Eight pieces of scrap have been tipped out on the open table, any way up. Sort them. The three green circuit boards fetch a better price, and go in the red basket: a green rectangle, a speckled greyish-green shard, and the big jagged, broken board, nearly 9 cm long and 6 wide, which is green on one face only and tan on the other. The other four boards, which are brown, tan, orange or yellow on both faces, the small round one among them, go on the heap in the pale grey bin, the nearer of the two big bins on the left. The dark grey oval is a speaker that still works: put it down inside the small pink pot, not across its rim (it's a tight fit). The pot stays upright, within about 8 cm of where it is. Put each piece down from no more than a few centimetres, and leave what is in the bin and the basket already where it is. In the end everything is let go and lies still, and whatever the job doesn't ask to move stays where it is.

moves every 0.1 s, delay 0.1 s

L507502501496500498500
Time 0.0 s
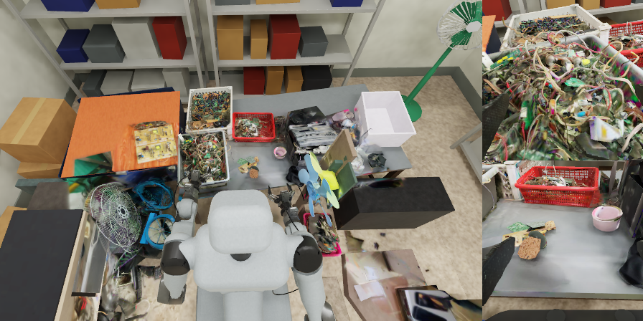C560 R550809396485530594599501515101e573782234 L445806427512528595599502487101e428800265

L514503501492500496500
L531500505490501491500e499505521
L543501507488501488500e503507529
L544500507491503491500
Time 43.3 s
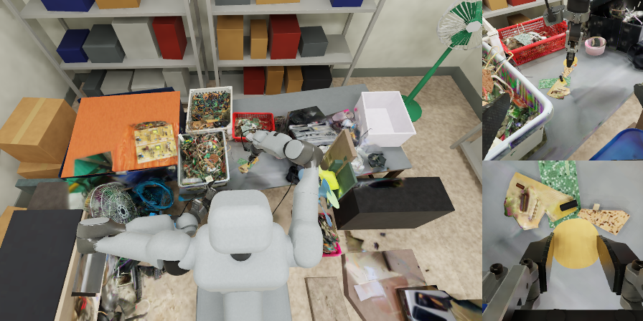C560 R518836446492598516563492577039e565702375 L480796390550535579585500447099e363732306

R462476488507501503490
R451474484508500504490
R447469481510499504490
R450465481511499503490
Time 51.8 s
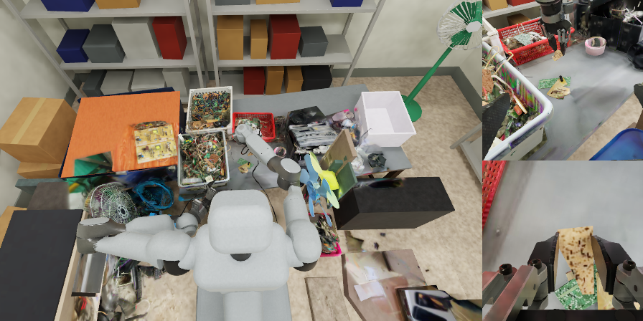C560 R518834463517597518542510410031e554746373 L480796390550535579585500447099e363732306

R445470478495489509490
R441469476498486508490
R441468476500484508490e501502499
R442471474503484507490e505507498
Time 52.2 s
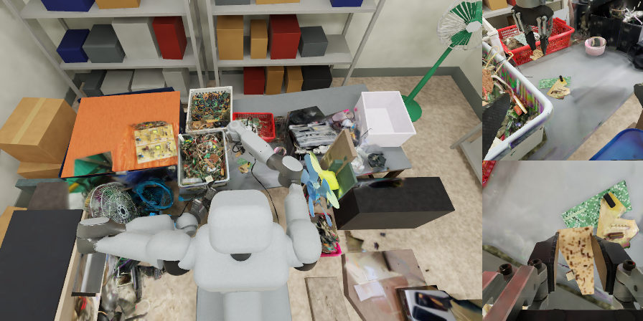C560 R495821454502599516558511419031e555744374 L480796390550535579585500447099e363732306

R443476473506484507490
R445489468510484506490
R447498467513485506490
R454515465513487505490
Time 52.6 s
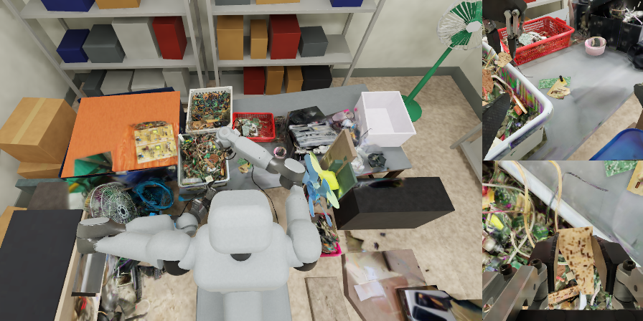C560 R473815443489595529571527436031e557748372 L480796390550535579585500447099e363732306

R461525467513489504490
R479526478508493503490e508513494
R491522487504496503490e508506497
R501511500503499501490
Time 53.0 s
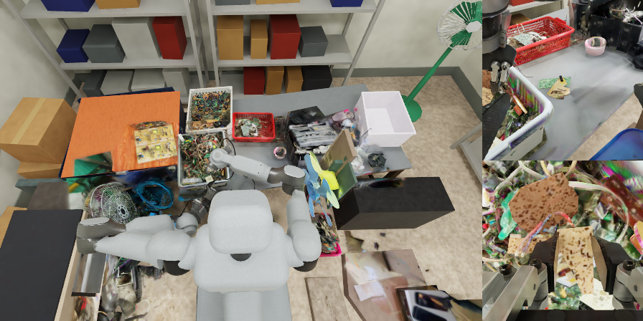C560 R461823435480590540576540448031e560754369 L480796390550535579585500447099e363732306

R501508499
R499504499500500500514
R499502499500500500513
R500502500500500500511
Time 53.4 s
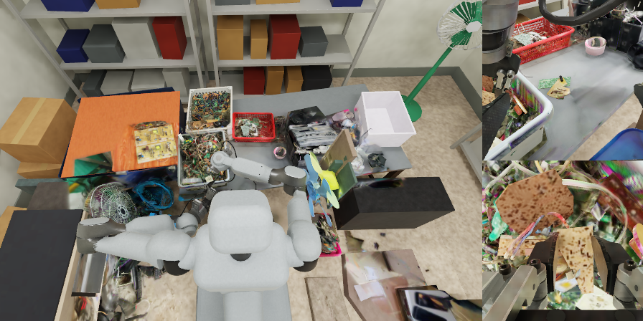C560 R462825434480590540576540449040e561754369 L480796390550535579585500447099e363732306

hold
hold
hold
hold
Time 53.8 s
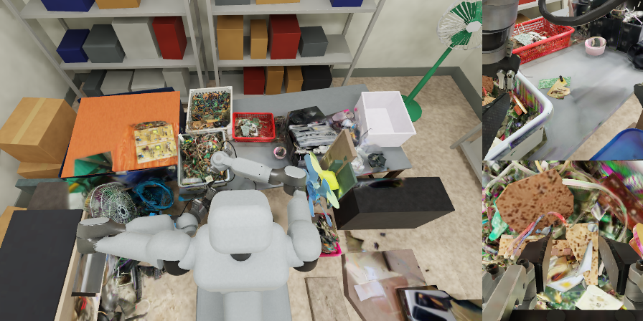C560 R462825434480590540576540449043e561754369 L480796390550535579585500447099e363732306

hold
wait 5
R502493500499501499500
R504486499498502498500
R514475504494506495500
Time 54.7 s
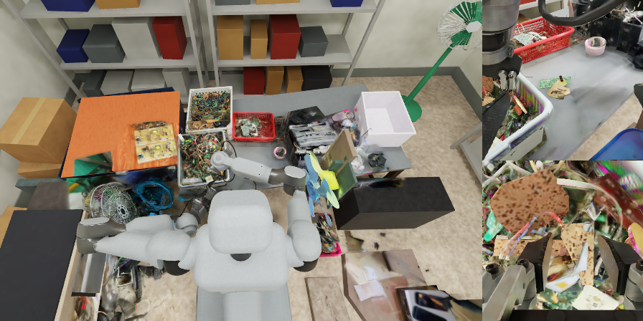C560 R463824434483591538576537447043e560752370 L480796390550535579585500447099e363732306

R523469508491509492500
R537476519491514491512
R547490523491517491512e492474509
R553510521492517492522e499486504
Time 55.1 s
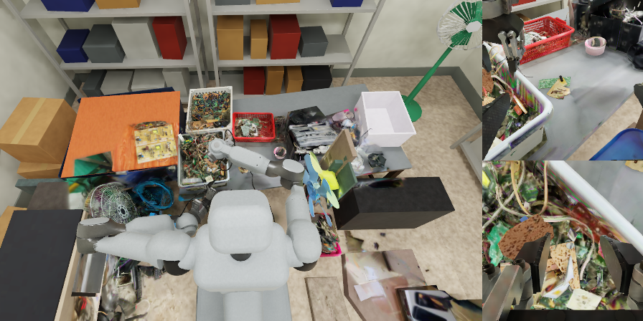C560 R477817437500597526569519430053e557745373 L480796390550535579585500447099e363732306

R553521520493515493516
R549535510490510495520
R546542504488506497513
R540536500490503498508
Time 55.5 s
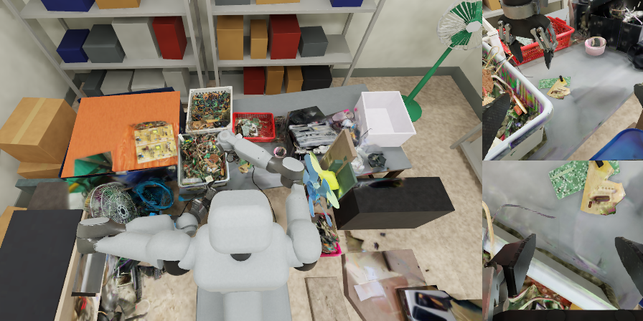C560 R496829442510599512559504420076e557744373 L480796390550535579585500447099e363732306

R535526499492502499500
R518512499495502500500
R506503500e501506498
Re500504498
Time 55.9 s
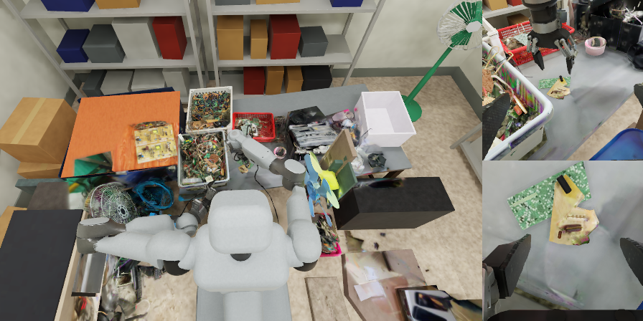C560 R505835442511599505557498418078e559747372 L480796390550535579585500447099e363732306

R497500498
hold
hold
R501515499499497502500
R503531498499494504500
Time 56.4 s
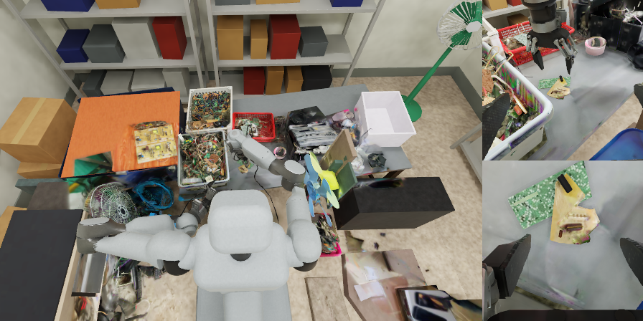C560 R504837442509599505559499420078e559750371 L480796390550535579585500447099e363732306

R507538496499496503500
R508536497499497502500
R504527499
R503520500e494514494
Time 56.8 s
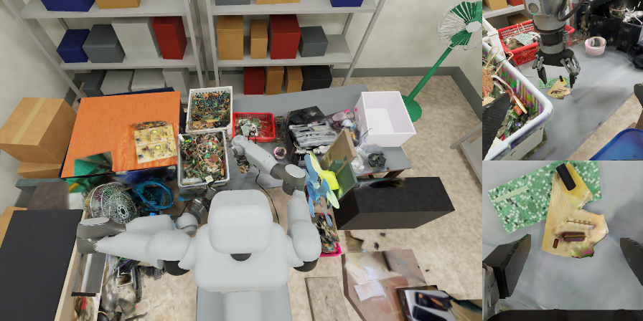C560 R506851441505600504564500423078e559755369 L480796390550535579585500447099e363732306

R500511500e494511495
R498507498
R501503500
hold
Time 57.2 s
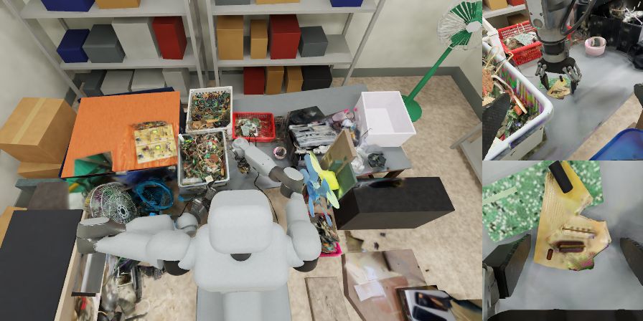C560 R506854441505600504564500423078e558758368 L480796390550535579585500447099e363732306

R500501501500500500460
R500501501500500500460
R500500500500500500460
R501501499500500500460
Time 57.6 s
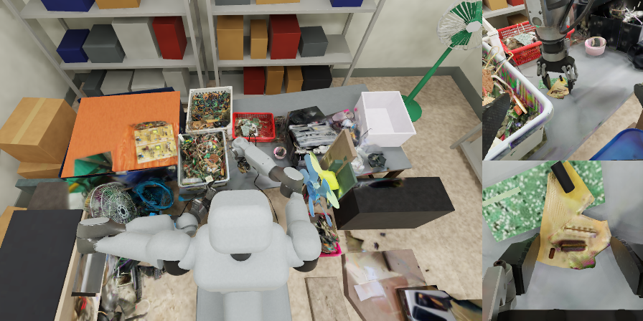C560 R506854441505600504564500423063e558758368 L480796390550535579585500447099e363732306

R501497499500500500460
R501492500500500500460
R501479501500501499490
R500468503501502499490
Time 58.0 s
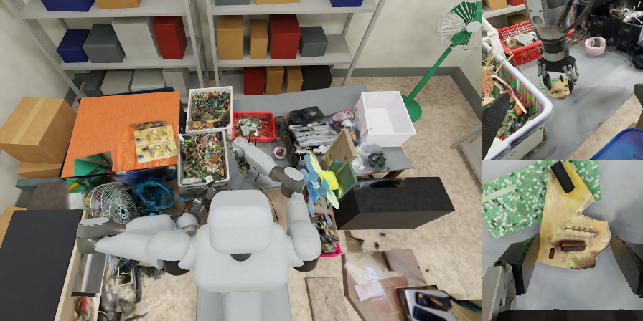C560 R506851440506600503563498423063e559756368 L480796390550535579585500447099e363732306

R497464505502503499490
R497466504501503499490
R497479503
R499491503
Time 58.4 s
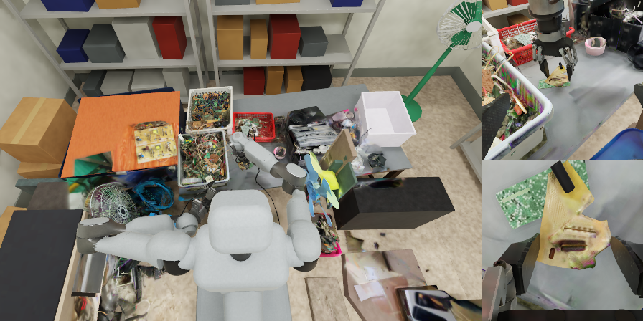C560 R505839441508600504561499421063e560753370 L480796390550535579585500447099e363732306

hold
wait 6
R499493513504493499490
R498486526507485498490
R497482546513481495490
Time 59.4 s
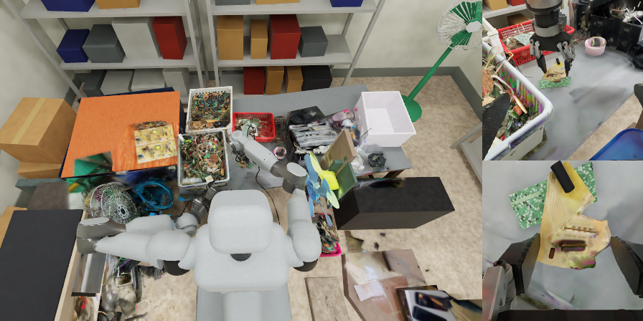C560 R505837446508599510569501427063e559750371 L480796390550535579585500447099e363732306

R498484559517479493490
R499484561519480491490
R505483561520483489490
R504484556520481488490
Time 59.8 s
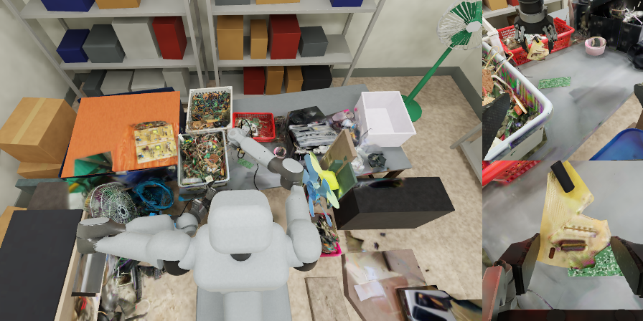C560 R505829472513591540587508452063e556745373 L480796390550535579585500447099e363732306

R504485551519480489490
R503490543516479490490
R504494538514478490490
R503499531513478490490e510505498
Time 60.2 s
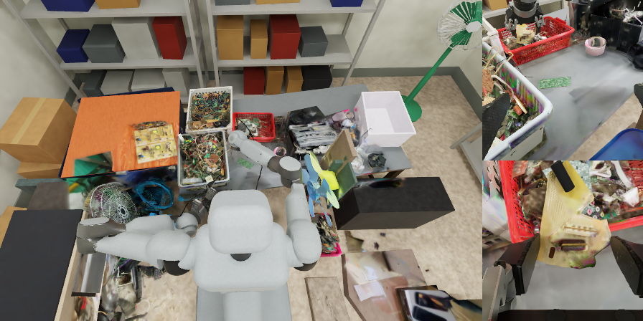C560 R505824491508576565599503484063e557743374 L480796390550535579585500447099e363732306

R502502527512479491490e510508497
R500512520511480493490
R501517518513481493490
R504520511511486495490
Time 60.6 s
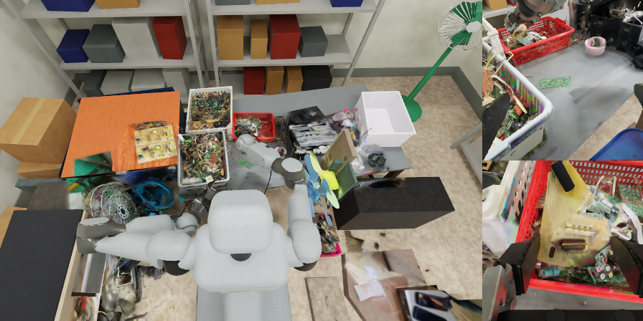C560 R503825502494560580599492514063e560746373 L480796390550535579585500447099e363732306

R505521504508490498490
R503513501504495499490
R504510500
R499508505
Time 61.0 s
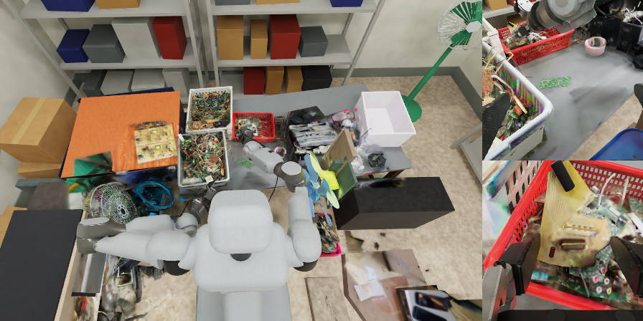C560 R505830503488555583597488521063e559750371 L480796390550535579585500447099e363732306

R497512508
R500510505500500500514
R503506502500501500513
R503505499499500499510
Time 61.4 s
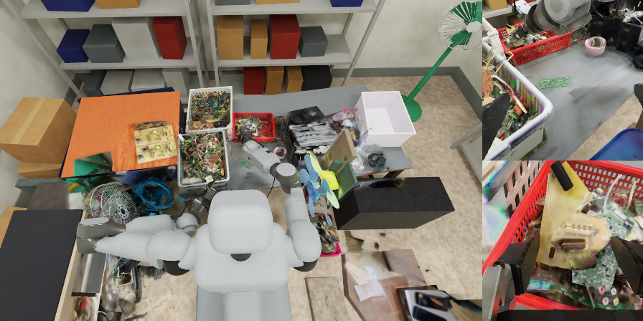C560 R505833505488554583597489521072e555751371 L480796390550535579585500447099e363732306

R498502499
R497501499e500505498
R497500500e500505498
R499503498
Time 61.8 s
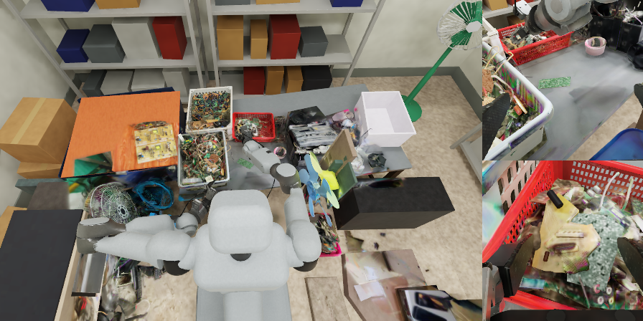C560 R504832506488555583597488522074e555752370 L480796390550535579585500447099e363732306

R500503498
R499502499
R499502499
R499502499
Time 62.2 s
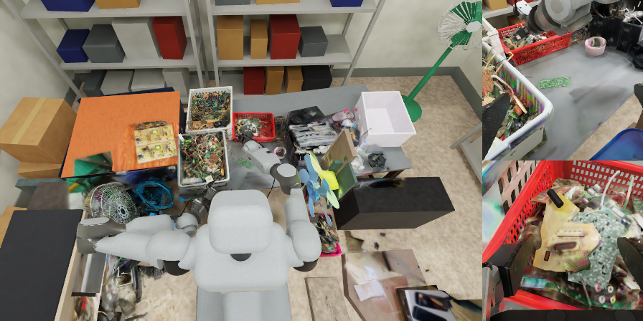C560 R505833505488555583597488522074e555753370 L480796390550535579585500447099e363732306

R499502499
R499502499
R498502498
R498502498
R498502499
R500502499
R499502499
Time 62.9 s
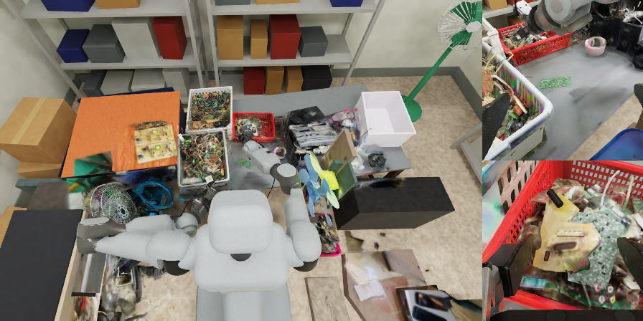C560 R505833505488555583597488522074e555753370 L480796390550535579585500447099e363732306

R498502499
R499502499
R498502498
R498502498
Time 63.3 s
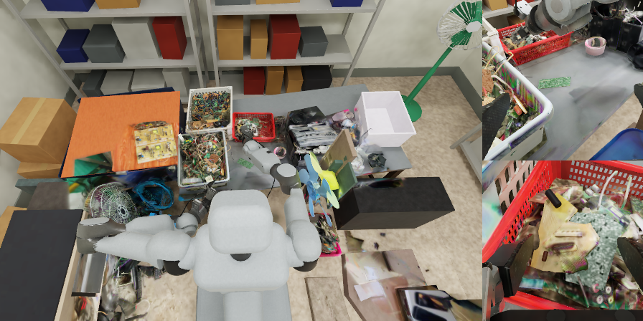C560 R505833506488555583597488522074e555753370 L480796390550535579585500447099e363732306

R498502498
R500502499
R500502499
R500498495496497497500
R500494492493493493500
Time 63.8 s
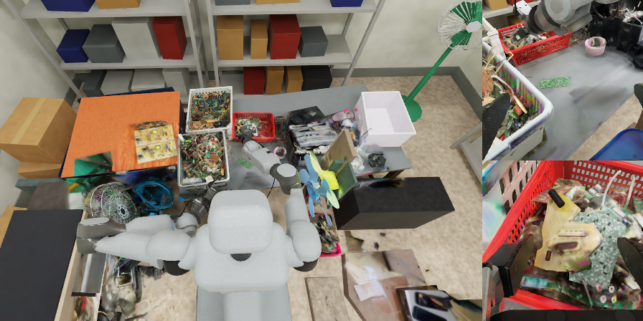C560 R505834504488558581596487524074e556751371 L480796390550535579585500447099e363732306

R500490489491489486500
R499494484488486481500
R497499479487483480500
R499501478487482480500
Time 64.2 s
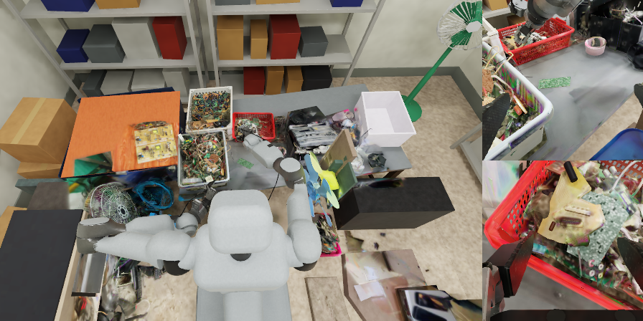C560 R505832498489573568585471545074e558742374 L480796390550535579585500447099e363732306

R500506473486483482500
R502509470486484484500
R504503471487485489495
R505496471487486492495
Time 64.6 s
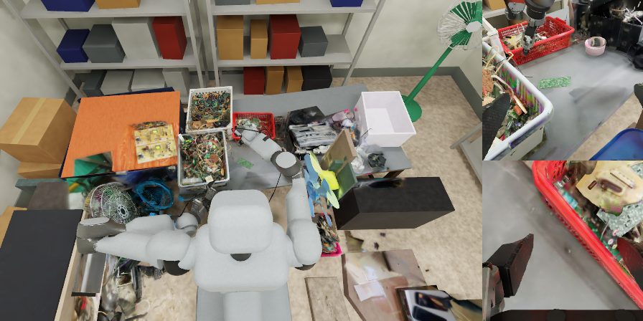C560 R505835485492587548564468570073e556732376 L480796390550535579585500447099e363732306

R506496467486487494494
R506497463486488496500
R507499462486488498494
R507500461485488499500
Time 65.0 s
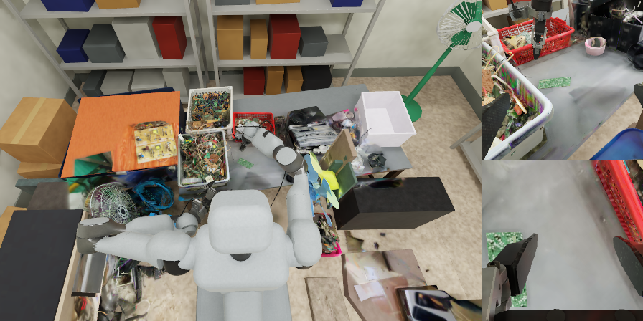C560 R506834469489596526547482586067e556725377 L480796390550535579585500447099e363732306

R506501464486489499500
R505501468487489499500
R503501475490489499500
R503501482493490499500
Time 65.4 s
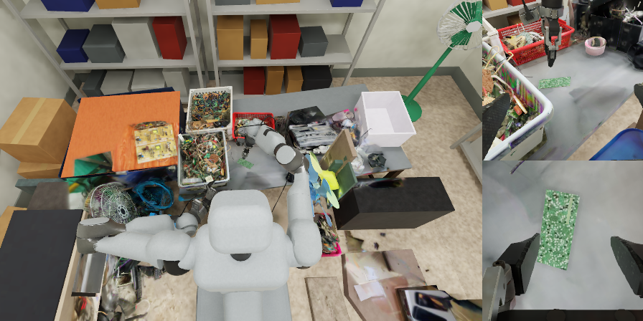C560 R507835454486599505532499595064e556722377 L480796390550535579585500447099e363732306

R503500492496495500500
hold
hold
R499502498
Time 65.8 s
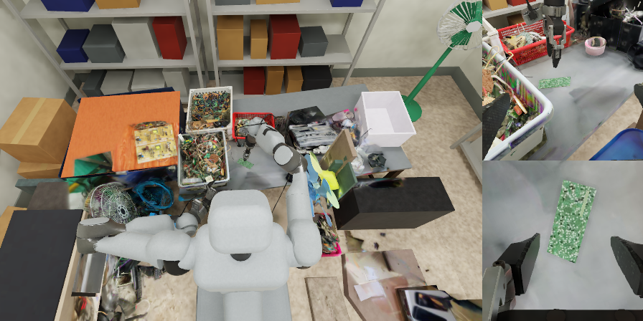C560 R508835453486599501528502596064e555722377 L480796390550535579585500447099e363732306

R499502498
hold
hold
hold
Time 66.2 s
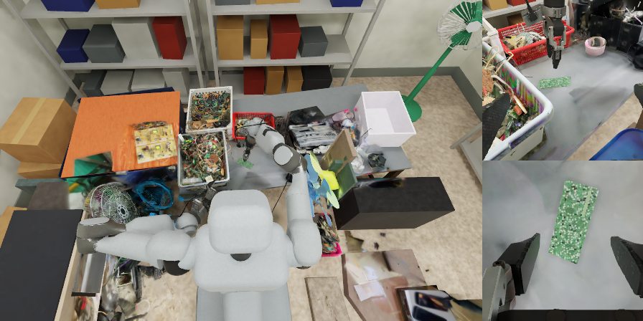C560 R508835452486599501528503596064e555723377 L480796390550535579585500447099e363732306

hold
R502516498501505499500
R504531495502511498500
R503538490500510499495
R502535491499507500495
R502525498500504500500
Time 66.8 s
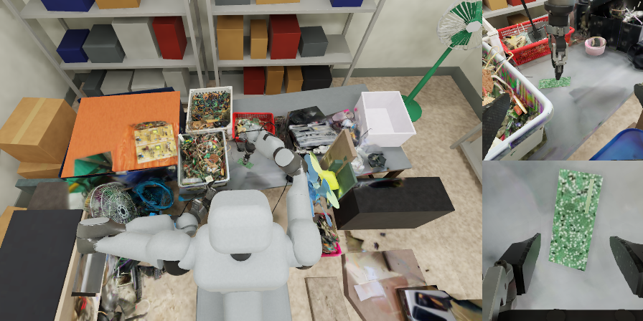C560 R510848451489599505540500592060e556728377 L480796390550535579585500447099e363732306

R500518500
R499510501
R501507500
R501503501
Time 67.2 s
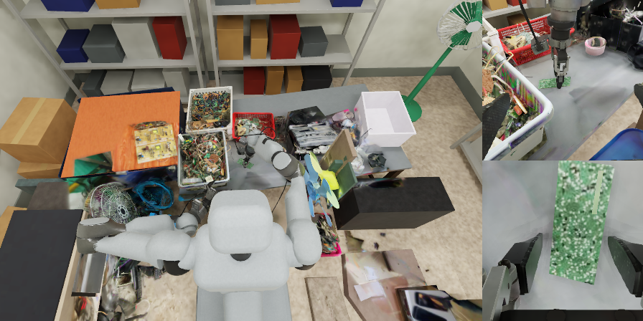C560 R510853450489599505541500591060e554733376 L480796390550535579585500447099e363732306

hold
R500501500500500500460
R500501500500500500460
R500502498500500500460
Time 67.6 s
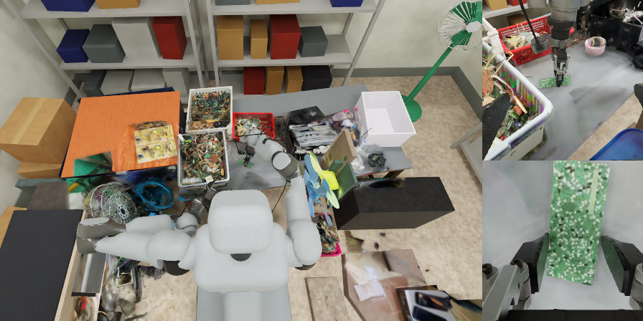C560 R510853452489599505541500591043e554733376 L480796390550535579585500447099e363732306

R499502497500500500460
R499498497499500500460
R499494497499500500460
R499481501
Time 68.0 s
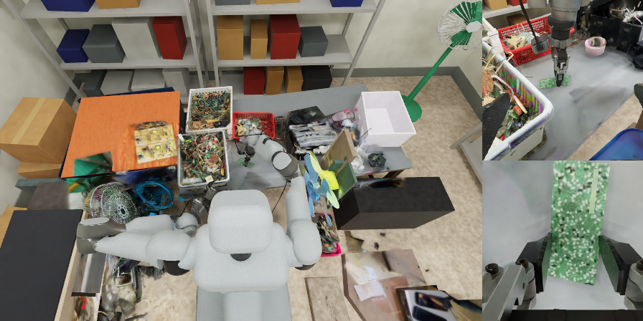C560 R510853450489599504541500591043e555732376 L480796390550535579585500447099e363732306

R499469507
R498465512
R497468512
R498481508
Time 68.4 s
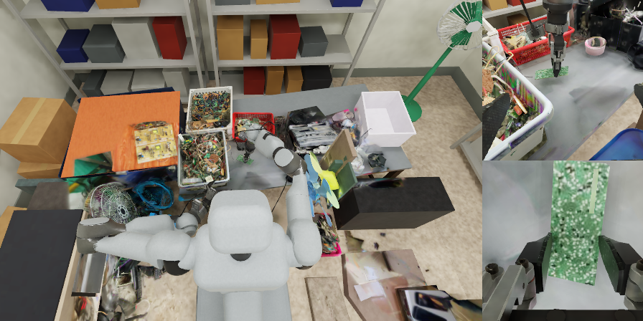C560 R509841453489599504541501591043e555727377 L480796390550535579585500447099e363732306

R500492505
hold
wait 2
R500488514502504504490
R498477528505507508490
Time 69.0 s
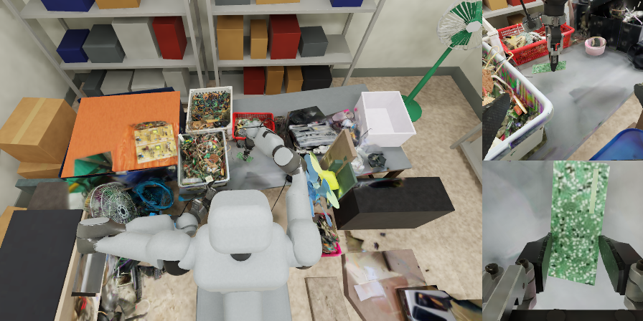C560 R508839455487599505542501591043e555725377 L480796390550535579585500447099e363732306

R501471549509510511490
R500471559511511512490
R501479561513515512490
R500484559514518511490
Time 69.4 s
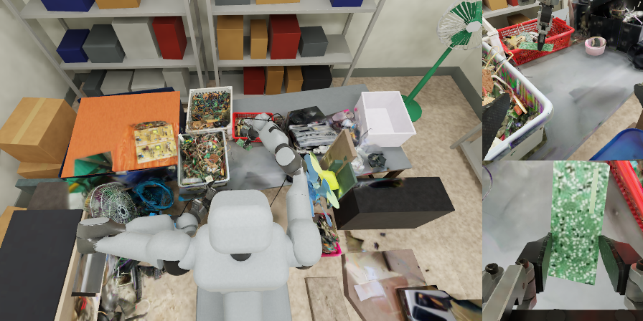C560 R508827477474594524557495582043e555728377 L480796390550535579585500447099e363732306

R502491548512519510490
R501493540510520510490
R502497530507521511490
R504499525505521512490
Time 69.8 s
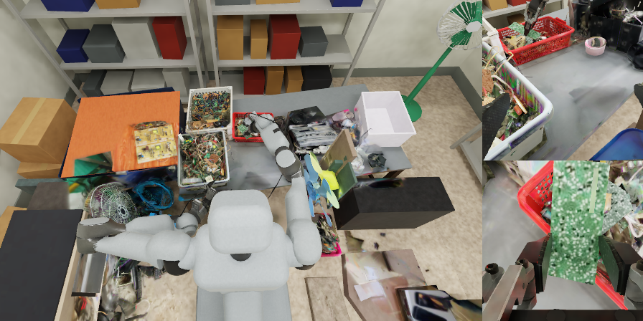C560 R509824496472584547579493561043e555734376 L480796390550535579585500447099e363732306

R504502519502522512490
R504503517501523513490
R504504514501523514490
R505505512500523514490
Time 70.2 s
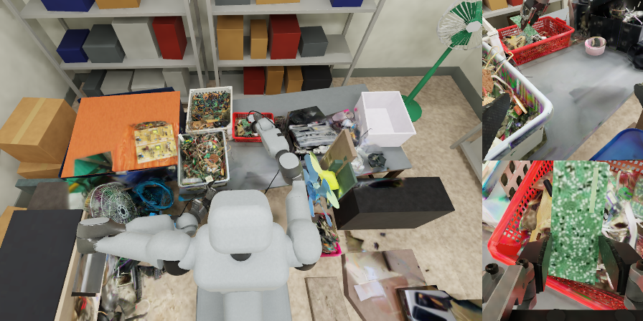C560 R512824504475577559595507531043e557740374 L480796390550535579585500447099e363732306

R505509507500523515490
R505511506501524516490e508524492
R501514500502518513490
R498513498503514511490
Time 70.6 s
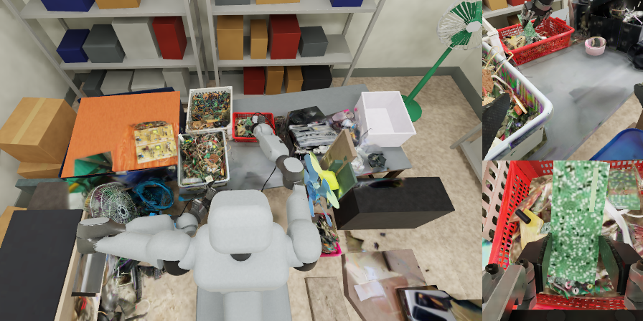C560 R515828507481571568597526500043e559747372 L480796390550535579585500447099e363732306

R498509497502507506490
R498506497
R501504502
R501505504
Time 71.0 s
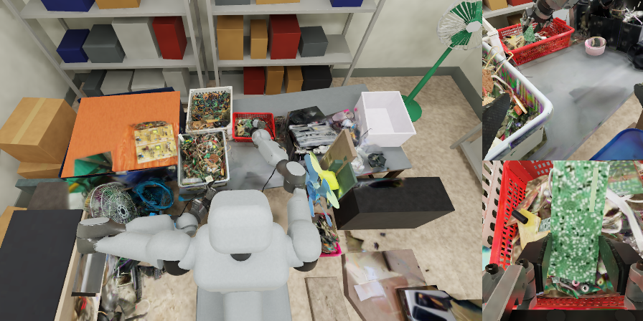C560 R514830507481569570595531495043e560751371 L480796390550535579585500447099e363732306

R500504502500500500514
R501503500500500500513
R501501500500500500511
hold
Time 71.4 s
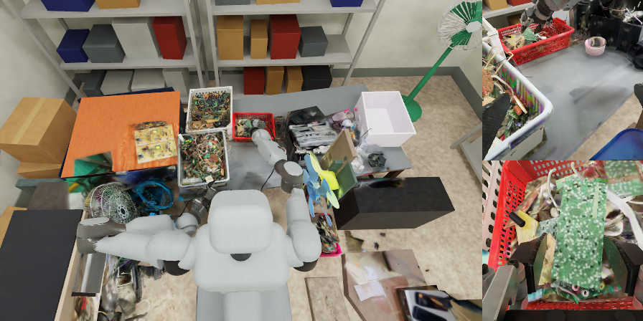C560 R514831507481569570595531495055e557751371 L480796390550535579585500447099e363732306

hold
hold
hold
R501493499497501500500
R501484498494503500500
